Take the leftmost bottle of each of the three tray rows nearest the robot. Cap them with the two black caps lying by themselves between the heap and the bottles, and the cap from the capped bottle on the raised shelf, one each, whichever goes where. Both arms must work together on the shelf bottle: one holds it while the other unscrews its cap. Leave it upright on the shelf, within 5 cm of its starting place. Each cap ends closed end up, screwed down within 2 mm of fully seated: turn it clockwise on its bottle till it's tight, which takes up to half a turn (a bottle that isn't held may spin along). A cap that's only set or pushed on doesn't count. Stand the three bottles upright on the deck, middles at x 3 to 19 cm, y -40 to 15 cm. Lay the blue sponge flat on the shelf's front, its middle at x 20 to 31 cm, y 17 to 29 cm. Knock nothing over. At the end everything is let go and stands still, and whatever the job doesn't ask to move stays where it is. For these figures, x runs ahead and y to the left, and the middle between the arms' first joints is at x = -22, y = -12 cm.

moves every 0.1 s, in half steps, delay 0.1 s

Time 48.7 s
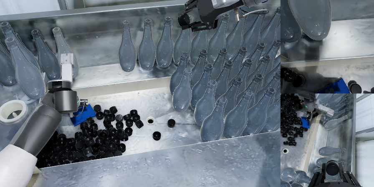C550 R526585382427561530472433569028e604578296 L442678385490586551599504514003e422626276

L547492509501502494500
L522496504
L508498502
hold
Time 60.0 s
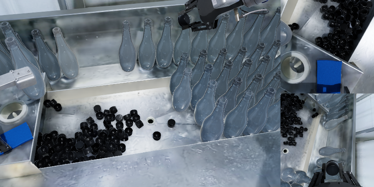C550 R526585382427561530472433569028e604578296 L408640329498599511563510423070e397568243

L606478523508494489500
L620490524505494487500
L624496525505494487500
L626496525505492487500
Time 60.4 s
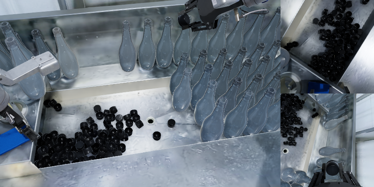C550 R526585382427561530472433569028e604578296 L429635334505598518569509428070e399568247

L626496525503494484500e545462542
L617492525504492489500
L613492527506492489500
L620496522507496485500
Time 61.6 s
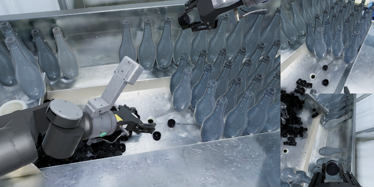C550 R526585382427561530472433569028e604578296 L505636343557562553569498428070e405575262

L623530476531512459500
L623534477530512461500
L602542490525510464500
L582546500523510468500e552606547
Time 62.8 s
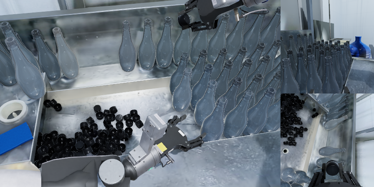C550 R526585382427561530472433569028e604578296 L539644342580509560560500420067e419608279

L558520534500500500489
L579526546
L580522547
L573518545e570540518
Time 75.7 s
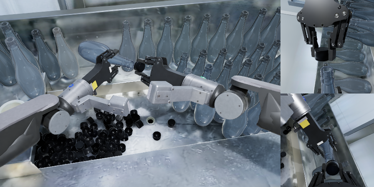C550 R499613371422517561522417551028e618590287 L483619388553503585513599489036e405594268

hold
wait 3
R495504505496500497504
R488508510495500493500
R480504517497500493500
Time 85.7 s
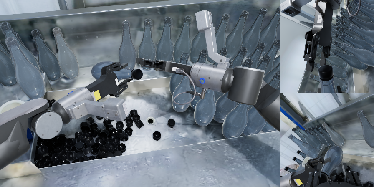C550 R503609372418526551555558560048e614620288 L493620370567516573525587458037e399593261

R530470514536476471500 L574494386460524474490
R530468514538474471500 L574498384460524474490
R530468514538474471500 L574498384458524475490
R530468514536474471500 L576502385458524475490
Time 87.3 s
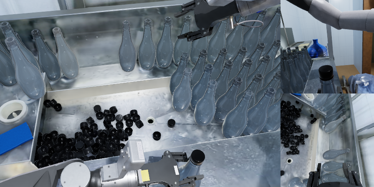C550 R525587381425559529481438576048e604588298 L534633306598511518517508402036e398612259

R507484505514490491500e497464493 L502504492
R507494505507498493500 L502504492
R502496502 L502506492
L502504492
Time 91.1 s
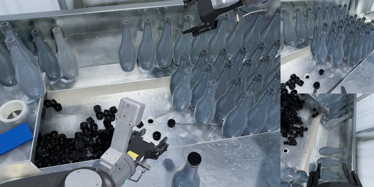C550 R527585382427562530472433569048e603583298 L509638331543552574589491454056e404606266

L495504556479450514500
L497502556479452514500
L504524552475462513500e591388553
L502536553475470515500e588416538
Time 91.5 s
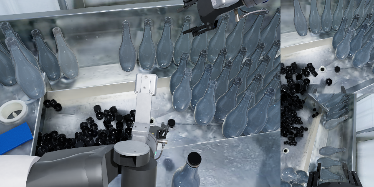C550 R527585382427562530472433569048e603583298 L508641342512569572599495489056e423599282

L514572544467482510500
L526598536462494505500
L528614524459498502500
L529610518461500500500
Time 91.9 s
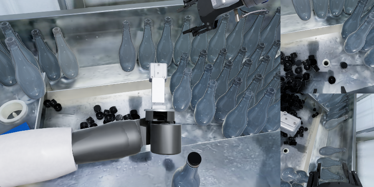C550 R527585382427562530472433569048e603583298 L511656350500584554600500499056e437595288

L523580509472500498500
L515552505482498498500
L508524502490498498500
L502510498
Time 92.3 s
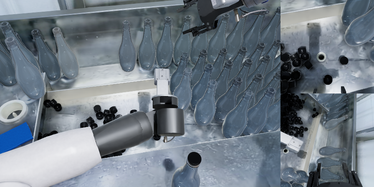C550 R527585382427562530472433569048e603583298 L515670352500592538600500499056e445607290

hold
hold
hold
L500512500500500500492
L500522502500500500492
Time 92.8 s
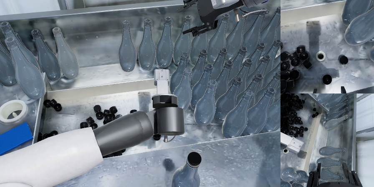C550 R527585382427562530472433569048e603583298 L515671352501593537600499500055e446608290

L499540504500500500495
L501552506
L501552506e511538494
L500546508e511538494
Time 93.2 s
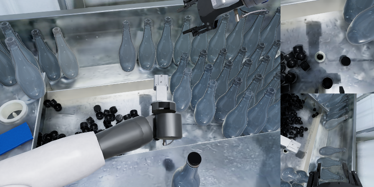C550 R527585382427562530472433569048e603583298 L515678354501592538600500499049e447611290

L503538507
L502532509
L501522506
L499516504
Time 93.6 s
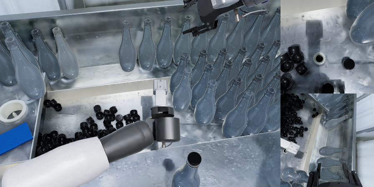C550 R527585382427562530472433569048e603583298 L515685356501593538600499500049e448616289

L500508502
L500504500e503512496
Le503512496
hold
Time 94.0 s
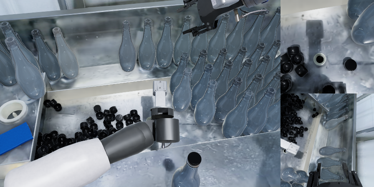C550 R527585382427562530472433569048e603583298 L515687356500593538600500500049e449618289

hold
hold
hold
L500500500500500502460
L500500500500500502460
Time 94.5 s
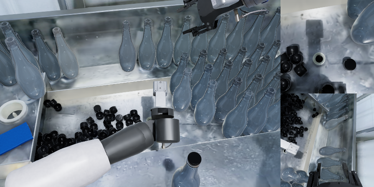C550 R527585382427562530472433569048e603583298 L515687356501593537600500500042e449618289

L500500500500500500465
L500500500500500500473
L500500500500500500473
L498500500500500500473
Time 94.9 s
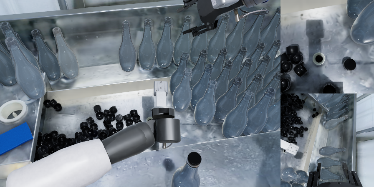C550 R527585382427562530472433569048e604583297 L516687356500593537600500500028e449618289

R496504487505496505500 L498488500
R491508474508492510500 L500476500
R486522448516484522500 L500446502502502498490
R478530426525478529500 L498424502
R479544408528474532500e583566431 L490410498510512490490
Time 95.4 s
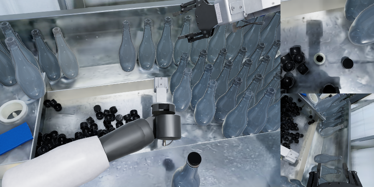C550 R522585374418549529475423558048e611589292 L515680355501593537600500499028e447616289

R475546401532472535500 L485406493520520483490
R475552399532472535500 L470410488527528477490
R475552399530472534500 L467412481533534470490
R468542416529470536500 L458416477533536470490
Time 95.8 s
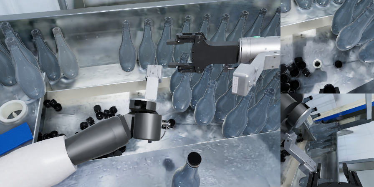C550 R516591355403518520489406531048e624601280 L512662354521584549597487481028e430612284

R461534431528470536500 L458418475533536470490
R453522458526472534500 L458418475533536470490e393520403
R450508476524474531500e453564550 L456422475533534470490e408522398
R462500495516482524500e455556542 L456422475531534469490
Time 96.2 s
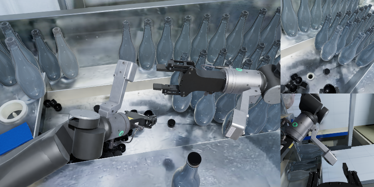C550 R508595342400490499510401507048e623608281 L506643350554562558583475449028e406613267

R476500499509490516500 L454422477531534469490
R489500502505496507500 L453420480533534470490
L455424481531534469490
L462422488531532469490
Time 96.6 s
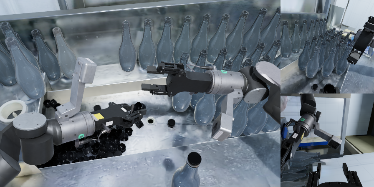C550 R503595341402481492519402501048e617615286 L499626344581532549558474422028e394614251

L469418494533532470490
L480414500533534470490
L489412504533534470490e526528542
L497416505530532471490e536530554
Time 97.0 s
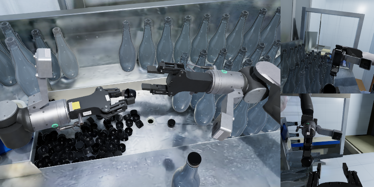C550 R503595341402481492519402502048e617615286 L495608341596502529530485406028e394615249

L499420506528530473490
L500444508520520482490
L500462508513512486490
L500480502505506493490
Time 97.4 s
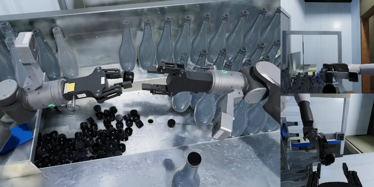C550 R503595342402481492519402502048e617615286 L495594341598483510510499400028e400619259

L500492502
L500496500
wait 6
R490498500
R481494502
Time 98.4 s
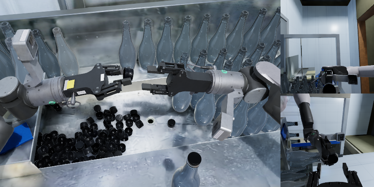C550 R503595342402481492519402502048e617615287 L495592341598481508508500400028e402619260

R467488504
R456484504
R460486498
R466490497
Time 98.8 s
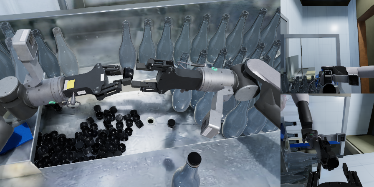C550 R496593342402481492519402502048e614616290 L495592341598481508508500400028e402619260

R474494497
R480496496
R490498498
R496498497
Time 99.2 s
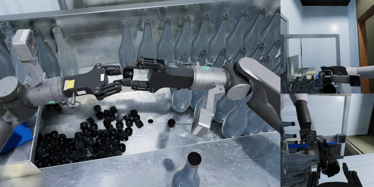C550 R492592342402481492519402502048e611616292 L495592341598481508508500400028e402619260

hold
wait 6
R500500500500500500494
R500498500500500500494
R500498500500500500487
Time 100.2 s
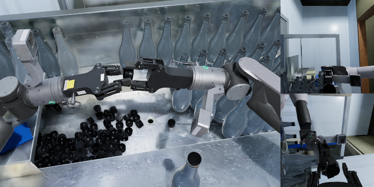C550 R492591342402481492519402502045e611616292 L495592341598481508508500400028e402619260

R500498498500500500487
R500500500500500500487
R500500500500500500487
R500500500500500500487
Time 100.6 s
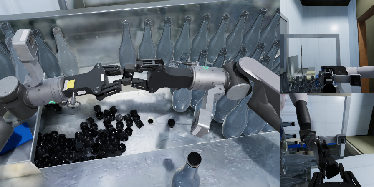C550 R492591341402481492519402502030e612616292 L495592341598481508508500400028e402619260

R500500500500500500487
R500500500500500500494
R500500500500500500494 L500500500500500500533
R500500500500500500494 L500500502500500500533
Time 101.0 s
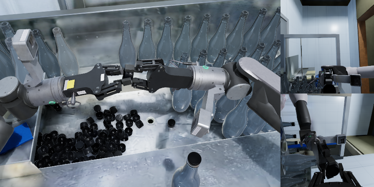C550 R492591341402481492519402502029e612616292 L495592341598481508508500400030e402619261

R500500500500500500504 L500500500500500500528
L500500500500500500509
hold
hold
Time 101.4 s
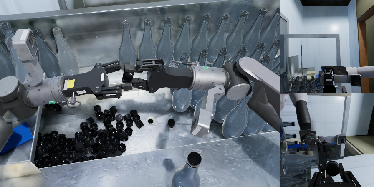C550 R492591341402481492519402502029e612615291 L495592342598481508508500400060e402619260

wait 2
R510500502 L490502498
R518502504 L482506498
R533502519491506492500 L480524506499494506500
R545500531485512485500 L484542511498488510500
R551492549480520476500 L511568518495482517500
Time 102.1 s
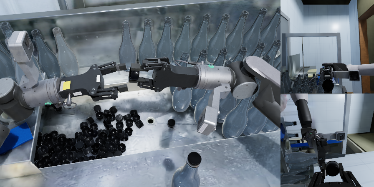C550 R496592344401484495515401506029e614613290 L492595342598483511511500401060e400619259

R553486560474524468500 L536588525491476523500
R555478564472526464500 L557598523491474527500
R556474568471528464500 L564602525492472529500
R556472568470528466500e492464509 L574598519493474523500
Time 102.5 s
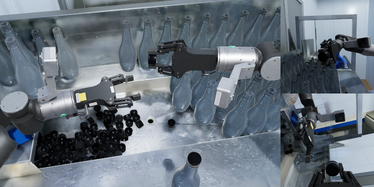C550 R507591356401510513494404527029e618604287 L499612349595501531531499405060e400621257

R554472568472528466500e480466520 L583592514495476517500e527538518
R550470567470528466500 L595586507496478509500e540554522
R548468567470528466500 L602574500498480502500
R543468562473524470500 L607572497498482498500
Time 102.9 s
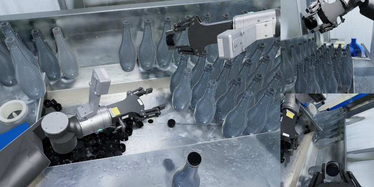C550 R519589371413541526477418553029e614595291 L514630354586512549549502413060e405628260

R538472556477522473500 L606568499501482496500
R524478542483516480500 L589560503499484496500
R513482525490510488500 L571554510499486496500
R506492513495504495500 L544536513500488498500e549538508
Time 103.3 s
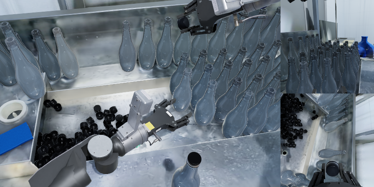C550 R526586380426560529472432568029e605585297 L532642356579510561561501421060e417638265

R499494504e499474494 L527524507498494498500e532526502
Re506478491 L509510506
R507500504 L502504502
hold
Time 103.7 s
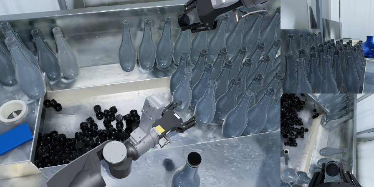C550 R526585381427562529472434569029e603581297 L537646358576509564564500424060e423642266

hold
hold
hold
hold
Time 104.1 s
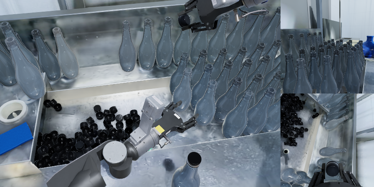C550 R526585382427562529472434569029e603581297 L537646358576509564565500424060e423642266

hold
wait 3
L514504511500500500493
L528510524500500500493
L555518543500500502495
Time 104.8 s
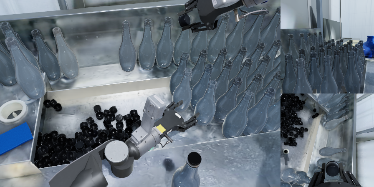C550 R526585382427561529472434569029e603581297 L539647359576509565565500424056e426643268

L572526559
L576520558
L569518554
L553510543
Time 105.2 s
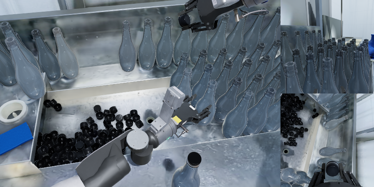C550 R526585382427561529472434569029e603581297 L552651370576509565565500424054e440642275

L540506534
L524504523
L516502513
L507502507
